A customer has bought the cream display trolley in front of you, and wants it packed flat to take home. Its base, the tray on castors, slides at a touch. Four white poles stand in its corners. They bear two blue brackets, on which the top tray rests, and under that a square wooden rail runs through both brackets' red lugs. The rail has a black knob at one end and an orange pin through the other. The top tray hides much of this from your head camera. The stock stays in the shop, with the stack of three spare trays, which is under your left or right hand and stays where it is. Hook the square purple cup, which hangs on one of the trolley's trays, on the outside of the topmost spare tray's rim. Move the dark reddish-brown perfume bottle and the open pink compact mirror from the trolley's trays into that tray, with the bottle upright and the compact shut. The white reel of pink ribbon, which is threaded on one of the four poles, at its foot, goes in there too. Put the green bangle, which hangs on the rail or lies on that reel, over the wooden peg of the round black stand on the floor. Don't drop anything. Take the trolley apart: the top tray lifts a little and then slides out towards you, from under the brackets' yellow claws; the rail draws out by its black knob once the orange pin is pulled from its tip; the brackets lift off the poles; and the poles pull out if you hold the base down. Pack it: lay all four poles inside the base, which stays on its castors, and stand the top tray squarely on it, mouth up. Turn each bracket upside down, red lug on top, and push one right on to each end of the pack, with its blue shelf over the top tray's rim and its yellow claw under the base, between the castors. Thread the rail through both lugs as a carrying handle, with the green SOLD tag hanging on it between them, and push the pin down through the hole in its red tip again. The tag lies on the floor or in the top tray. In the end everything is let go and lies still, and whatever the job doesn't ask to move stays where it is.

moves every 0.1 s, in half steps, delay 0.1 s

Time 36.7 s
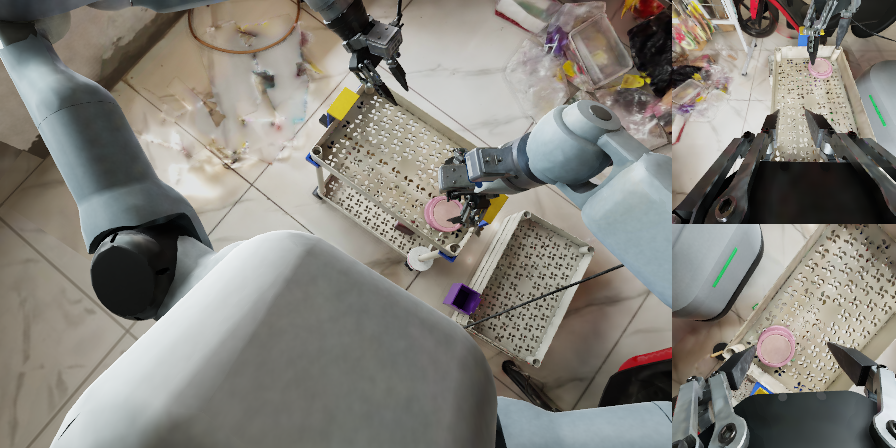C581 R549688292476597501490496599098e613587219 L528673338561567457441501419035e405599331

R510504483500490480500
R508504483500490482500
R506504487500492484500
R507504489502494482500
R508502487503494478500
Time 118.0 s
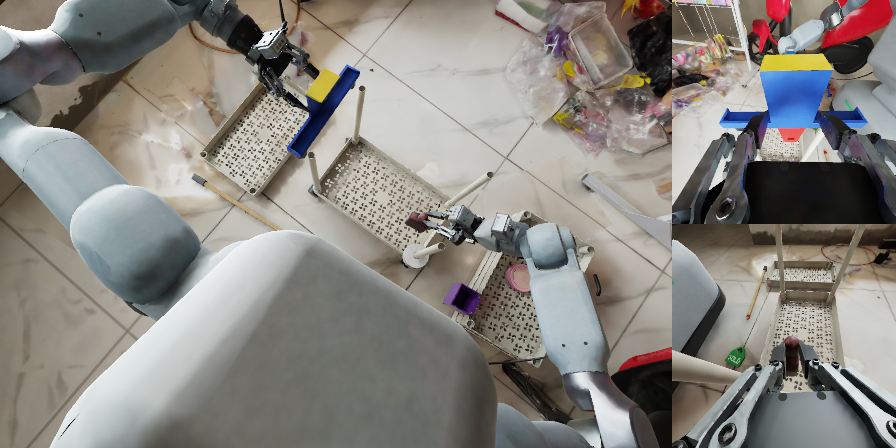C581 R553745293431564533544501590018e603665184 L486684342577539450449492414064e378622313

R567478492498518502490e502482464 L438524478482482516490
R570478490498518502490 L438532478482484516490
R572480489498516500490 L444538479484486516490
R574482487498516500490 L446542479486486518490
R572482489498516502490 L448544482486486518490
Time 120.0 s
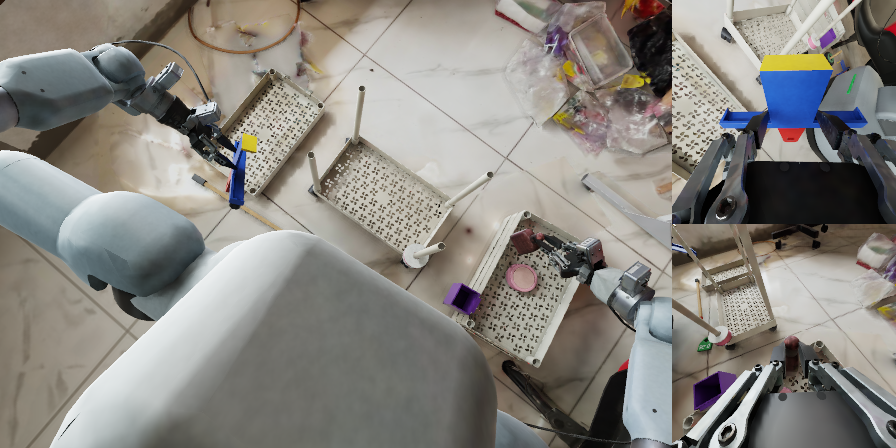C581 R622737279459566563586505551018e606649165 L435731324562570463515444418064e366611296

R578498487502520496490 L451552474491490521490
R574498487502520498490 L451552474491490523490
R574500487502520498490 L453550472491490521490
R574500489502522496490 L455550472493490521490
R576498489502522496490 L451550470493488523490
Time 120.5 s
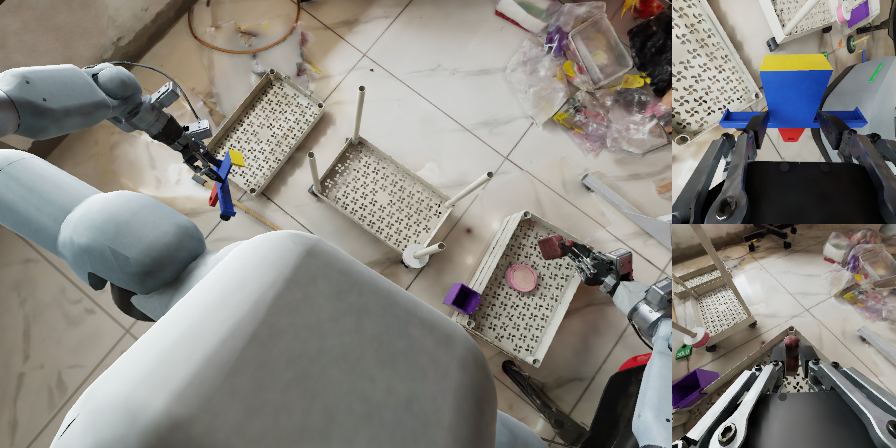C581 R640738276472565570594503535018e606649164 L422744319551578464533444424064e367611297

R572498487502522498490 L453548468491488523490
R576498487504524497490 L456546466491488523490
R572500487504524497490 L453546468493488523490
R541498493502514498490 L450544466493488523490
R516496500 L452544462493488523490
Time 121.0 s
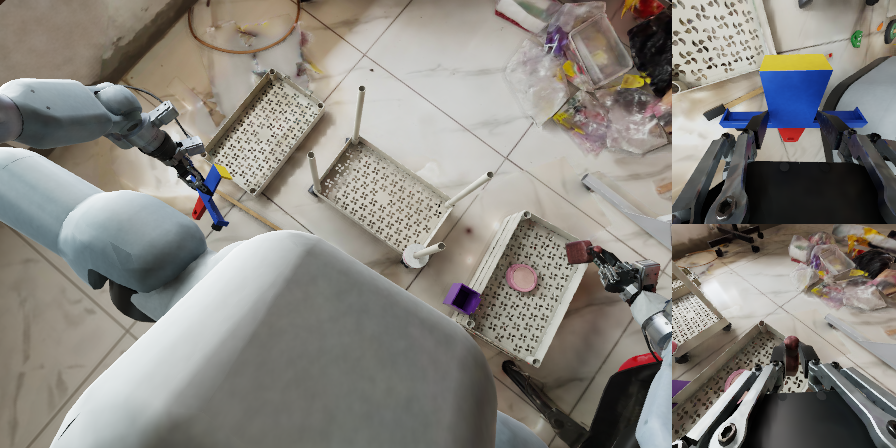C581 R657739272487565575599500516018e605649163 L409756313537586465553450432064e367612298

R503494504 L452542462493486525490
R502492504 L450540462493486525490
R502492504 L448538462495486526490
R502492504 L447536459495484528490
R502492504 L447534457493484527490
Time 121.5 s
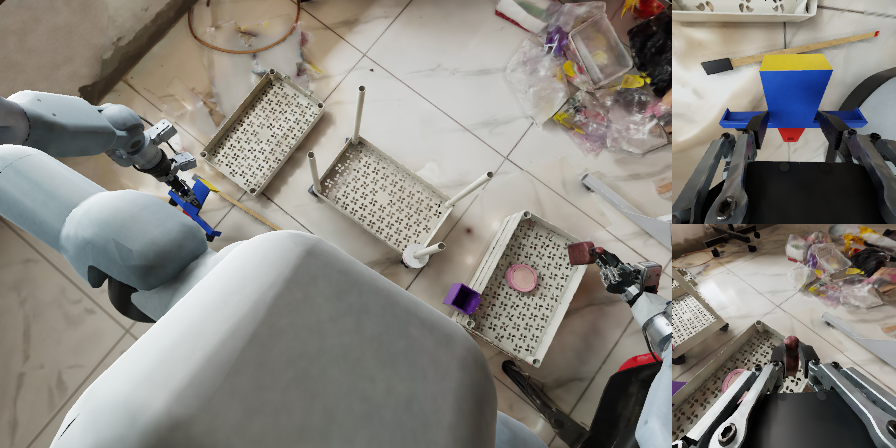C581 R658739272488565575599500515018e605649163 L396767305521592466572462442064e368614300

R502492504 L449534458493484527490
R502492504 L447532459492482529490
R502494502 L441530459492482529490
R502496502 L438530460492482531490
L436528460492480533490
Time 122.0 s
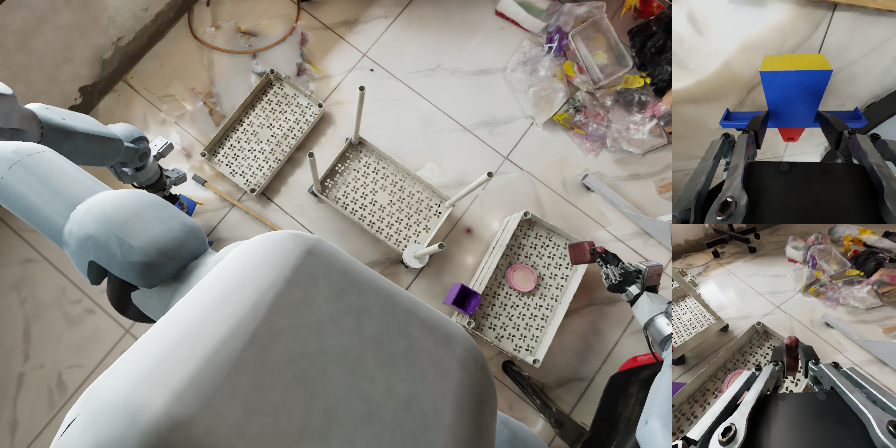C581 R658739272488564576599500515018e605649163 L382775296503593463588480457064e370617303

L442528463492480531490
L446526467492482529490
L462516477496488520490e502526500
L479522487497494508490e502526498
L493530495
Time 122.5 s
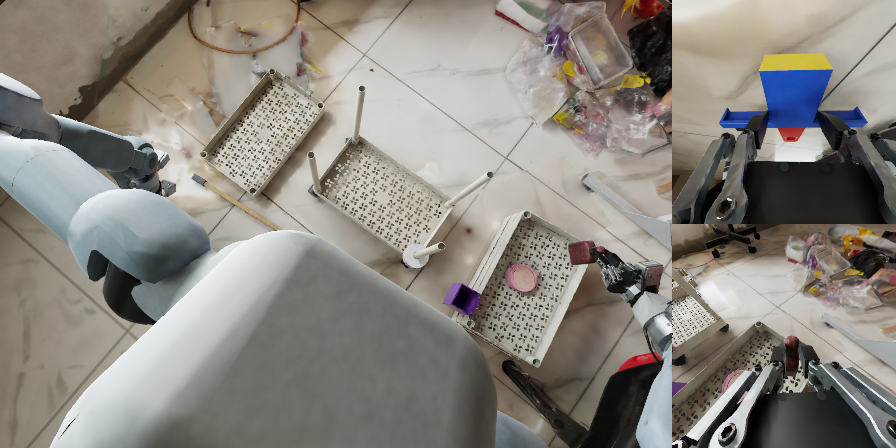C581 R658739272488564576599500515018e605649163 L371781289488590458596499470064e373624306

L494532497
L496524500
L494518497500500502490
L497512496
L498512496
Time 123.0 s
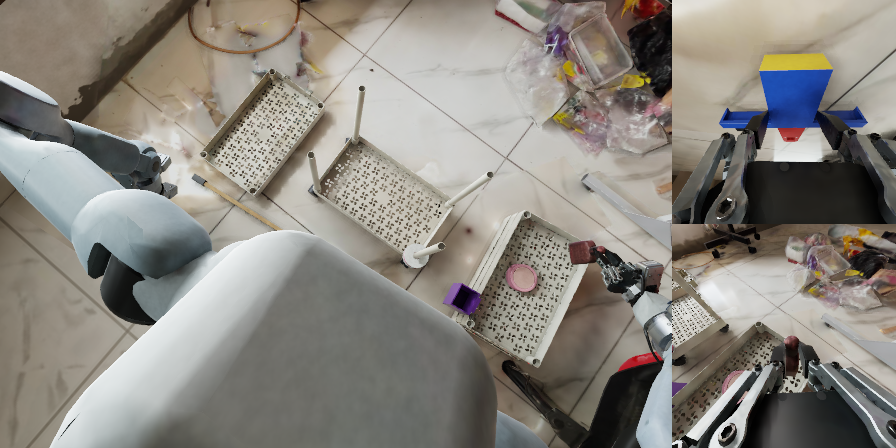C581 R658738272488564576599500515018e605649163 L370787289488590458596500471064e375630307

L496514498
L496516498
L498512498
L498508498500498502524
L498506496500498500524
